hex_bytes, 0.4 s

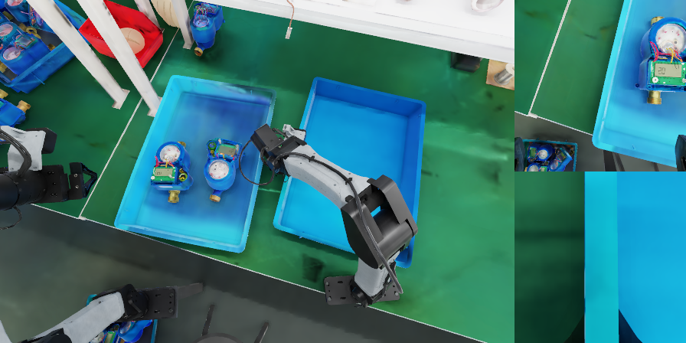R 101 753 313, 29 88 37, 94 -19 -28, 11. L -402 502 176, -2 89 46, 100 -1 6, 98. Camera 802, -2 94 35, 100 2 0

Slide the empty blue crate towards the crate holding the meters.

7D281984E7DC7E3804FFF800800800800800800000
